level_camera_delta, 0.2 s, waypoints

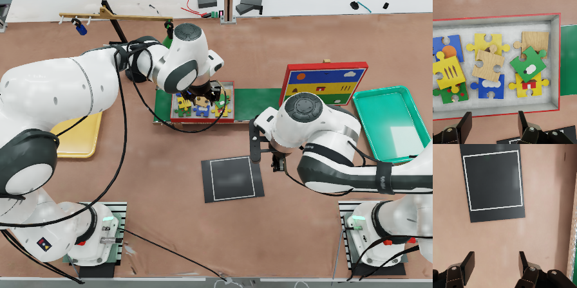R 162 811 234, 0 100 0, 0 0 100, 61. L -76 859 458, 3 100 -3, 100 -3 -8, 62. Camera 1042, -3 95 32, 100 3 0

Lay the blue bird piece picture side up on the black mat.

R500500500500500500501 L490495497503494503499
